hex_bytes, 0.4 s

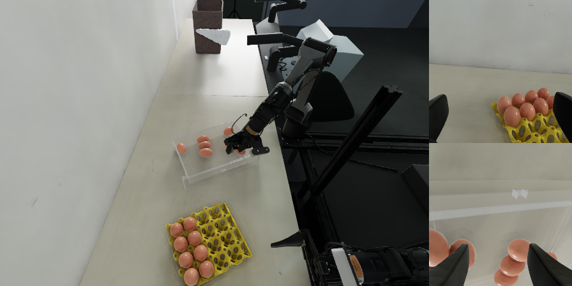R 82 622 518, -40 92 5, -83 -34 -44, 52. L 149 512 83, -99 12 -3, -4 -5 100, 98. Camera 736, 0 75 67, 100 0 0

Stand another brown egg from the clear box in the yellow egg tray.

7736D7822A888365BB772800800800800800800000
